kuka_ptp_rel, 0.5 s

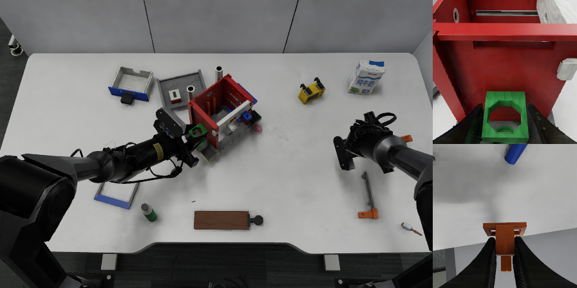R joints 9 101 -49 -63 45 -43, 352 -391 82, 32 -57 -76, 95 24 22, 13. L joints -22 106 -40 39 -38 -14, 367 72 94, 58 -65 -49, -75 -67 0, 32. Camera -14 16 840, 43 1 -90, 2 -100 0

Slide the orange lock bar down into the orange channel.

R: PTP_REL {A1 3.77, A2 -0.86, A3 -6.95, A4 8.88, A5 0.10, A6 2.14}
R: GRIP(0.0)
L: GRIP(0.0)
